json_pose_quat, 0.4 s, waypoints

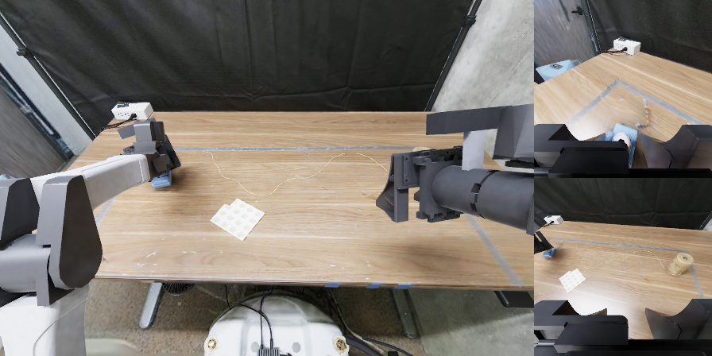R 338 -232 211, 78 16 -61, 17 -98 -4, 74. L 611 344 40, 71 48 -52, 56 -83 0, 66. Camera 102 4 533, 68 0 -73, -2 -100 -2
{"right": {"position": [0.338, -0.232, 0.211], "rotation": [0.055, -0.894, -0.069, -0.439], "gripper": 0.074}, "left": {"position": [0.611, 0.344, 0.040], "rotation": [0.146, -0.832, -0.255, -0.470], "gripper": 0.066}}

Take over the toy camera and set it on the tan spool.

{"right": {"position": [0.337, -0.232, 0.209], "rotation": [0.054, -0.897, -0.066, -0.435]}, "left": {"position": [0.609, 0.347, 0.035], "rotation": [0.152, -0.833, -0.256, -0.466]}}
